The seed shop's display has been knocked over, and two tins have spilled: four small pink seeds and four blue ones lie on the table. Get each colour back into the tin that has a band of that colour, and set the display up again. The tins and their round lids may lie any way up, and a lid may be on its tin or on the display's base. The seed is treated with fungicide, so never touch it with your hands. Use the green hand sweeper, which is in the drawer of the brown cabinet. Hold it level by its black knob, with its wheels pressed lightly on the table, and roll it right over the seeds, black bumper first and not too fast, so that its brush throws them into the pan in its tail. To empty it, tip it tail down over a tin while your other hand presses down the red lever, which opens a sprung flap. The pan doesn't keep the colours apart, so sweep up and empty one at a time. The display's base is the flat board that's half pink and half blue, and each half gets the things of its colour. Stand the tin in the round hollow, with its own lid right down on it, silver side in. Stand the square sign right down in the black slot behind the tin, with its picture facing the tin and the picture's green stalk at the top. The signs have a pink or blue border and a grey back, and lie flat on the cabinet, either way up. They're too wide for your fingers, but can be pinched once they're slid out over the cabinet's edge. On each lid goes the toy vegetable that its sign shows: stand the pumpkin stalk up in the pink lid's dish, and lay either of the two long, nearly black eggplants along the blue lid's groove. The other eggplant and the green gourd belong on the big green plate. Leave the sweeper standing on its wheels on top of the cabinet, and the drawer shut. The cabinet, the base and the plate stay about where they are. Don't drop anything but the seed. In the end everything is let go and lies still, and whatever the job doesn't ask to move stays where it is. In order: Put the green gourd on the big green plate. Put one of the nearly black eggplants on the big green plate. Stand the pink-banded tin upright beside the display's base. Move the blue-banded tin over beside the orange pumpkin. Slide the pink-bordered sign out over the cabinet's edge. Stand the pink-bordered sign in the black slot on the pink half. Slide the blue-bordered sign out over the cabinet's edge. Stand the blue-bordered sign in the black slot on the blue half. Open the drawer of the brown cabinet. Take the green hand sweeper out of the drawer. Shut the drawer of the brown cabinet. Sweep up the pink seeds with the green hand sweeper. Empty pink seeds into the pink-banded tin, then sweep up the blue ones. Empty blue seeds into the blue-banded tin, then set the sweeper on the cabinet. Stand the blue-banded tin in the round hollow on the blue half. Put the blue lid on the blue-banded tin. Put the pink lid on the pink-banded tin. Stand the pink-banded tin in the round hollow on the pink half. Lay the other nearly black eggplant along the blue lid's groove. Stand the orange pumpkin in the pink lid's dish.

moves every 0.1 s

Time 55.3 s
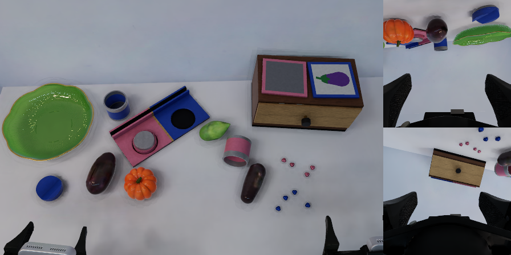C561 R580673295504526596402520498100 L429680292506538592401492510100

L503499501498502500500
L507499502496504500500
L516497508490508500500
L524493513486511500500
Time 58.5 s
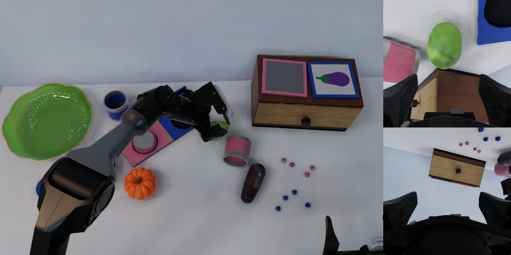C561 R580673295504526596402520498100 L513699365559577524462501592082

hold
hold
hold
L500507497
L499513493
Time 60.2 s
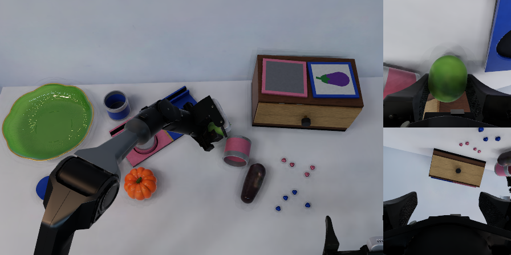C561 R580673295504526596402520498100 L512711364560577523462502593048

L500502499500500500489
L500502499
L499502499
L499502499
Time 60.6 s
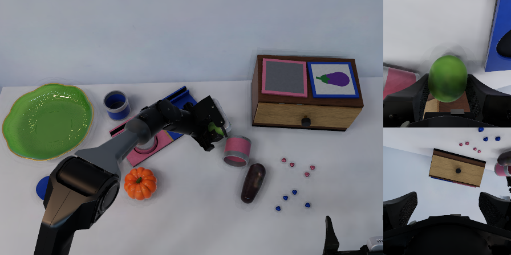C561 R580673295504526596402520498100 L513711364560577524462501592048

L499502499
L499502499
L499502499
L499502499
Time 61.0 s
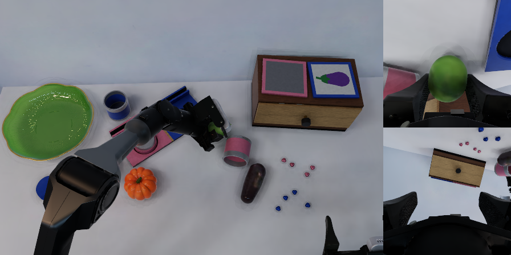C561 R580673295504526596402520498100 L513711364560576524462501592048

L500501498
L500501498
L500501499
hold
L500498499
L499495499
L499486500
L499477500
L496469501499500499490
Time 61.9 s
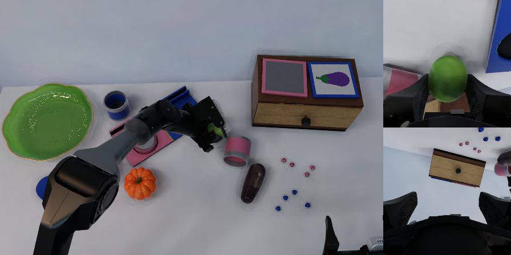C561 R580673295504526596402520498100 L512710362559578522462503593048

L494460505499499497490
L479456515498497494490
L463457524497495492490
L445460530498492492490
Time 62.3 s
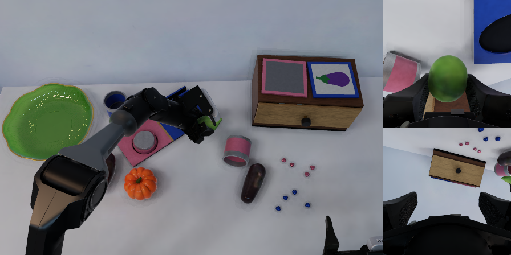C561 R580673295504526596402520498100 L504703365561577519459510591048

L435461532499491493490
L431461530502491494490
L430462527503491496490
L430464524505490497490
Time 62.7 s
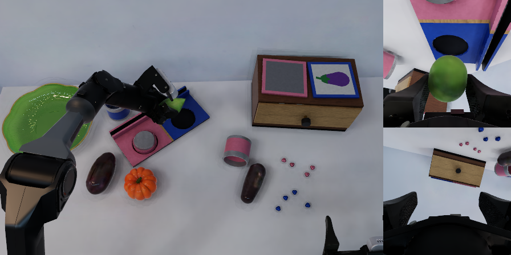C561 R580673295504526596402520498100 L480695373562574525449513585048

L430466523506490498490
L428470521506489499490
L426472521507488499490
L425477519507488500490
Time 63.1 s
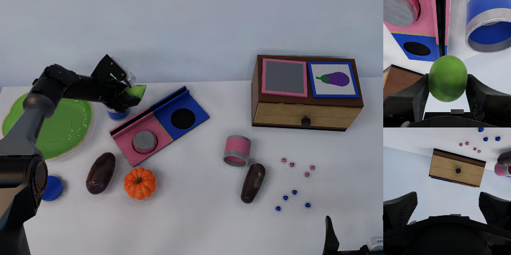C561 R580673295504526596402520498100 L455690379558573536438510578048

L424482517507488501490
L423488514506488503490
L423493511505488504490
L422499507504488505490
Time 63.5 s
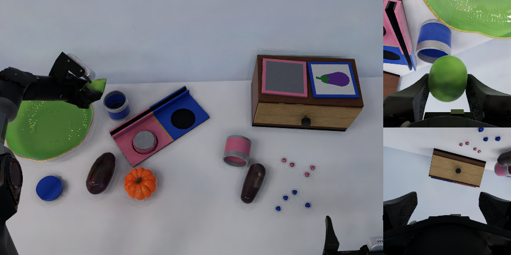C561 R580673295504526596402520498100 L429689382550573547427506568048

L421505504503489506490
L421511500501489506490
L421513497500488505490
L428513496501488504490
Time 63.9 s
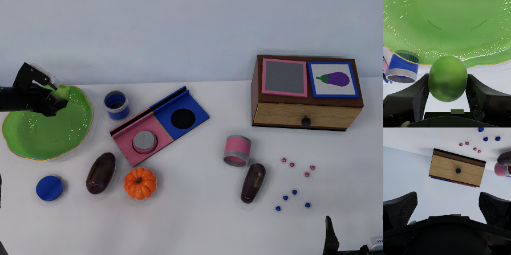C561 R580673295504526596402520498100 L404695379540576551419504559048

L434512496501489504490
L452513498501492503490
L466515500501494502490
L481515504502497502490
